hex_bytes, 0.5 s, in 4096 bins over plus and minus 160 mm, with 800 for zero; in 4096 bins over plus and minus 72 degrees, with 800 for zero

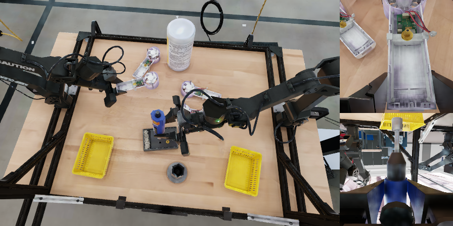R -33 585 178, -97 21 -13, 14 0 -99, 33. L -185 717 398, 67 72 20, 28 0 -96, 40. Camera 790, 1 93 37, 100 -1 0

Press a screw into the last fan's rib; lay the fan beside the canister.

8ACD256516777F97B3FFF7C538A7C5A457FF5BAA59
